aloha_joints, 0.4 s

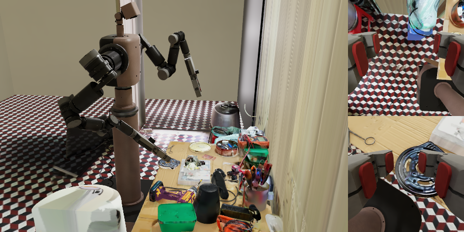R joints -141 93 -146 92 -91 -34 -118, 259 -72 26, 63 37 -68, 51 -86 0, 51. L joints -128 -95 112 -127 -5 147 -27, 431 413 288, 32 -1 -95, -1 -100 0, 106. Camera 484 -1778 915, -10 93 -34, 99 10 0
[-2.231, -1.665, 1.948, -2.219, -0.081, 2.559, -0.480, 1.00, -2.456, 1.622, -2.545, 1.599, -1.590, -0.586, -2.053, 0.48]

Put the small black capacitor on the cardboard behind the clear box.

[-2.231, -1.665, 1.948, -2.219, -0.081, 2.559, -0.480, 1.00, -2.506, 1.637, -2.564, 1.676, -1.547, -0.599, -2.167, 0.52]
